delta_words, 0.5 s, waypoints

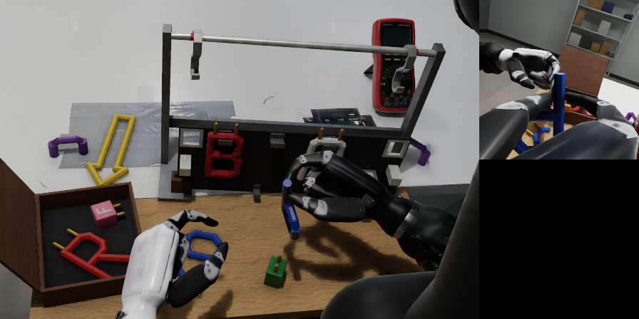R 116 549 510, -95 -3 -32, -30 -30 91, 11, tips -6 93 167, -6 131 175, -16 96 119, -34 97 119, -51 98 109. L 35 586 461, 80 15 59, -47 -47 75, 23, tips -14 95 169, -15 144 176, 1 103 122, 22 107 121, 38 110 118. Camera 719, 7 70 71, 99 -10 0

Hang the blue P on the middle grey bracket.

R left 2 down 10 away 8 tipaway 21 cw 1 tipright 15 close 11t500500500i500500500 L left 1 up 1 tipaway 0 open 6t500501500i500499500
